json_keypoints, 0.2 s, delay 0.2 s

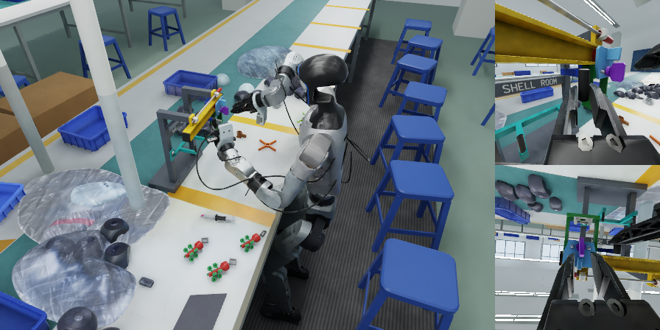R 321 -76 269, 88 -6 -47, 2 100 -9, 21. L 375 -6 232, 64 -69 33, -73 -69 -1, 14. Camera -34 966 893, 22 -75 -63, -96 -28 0
{"right": {"points": [214.9, -68.8, 324.7, 320.3, -96.7, 270.4, 321.1, -55.8, 266.6]}, "left": {"points": [297.9, 77.0, 193.3, 362.9, -17.5, 232.1, 387.5, 5.6, 232.6]}}

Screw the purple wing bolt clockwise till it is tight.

{"right": {"points": [219.8, -71.0, 324.1, 324.5, -102.3, 270.2, 326.5, -60.8, 266.2]}, "left": {"points": [297.9, 76.9, 193.3, 368.0, -12.9, 232.2, 382.5, 0.8, 232.5]}}
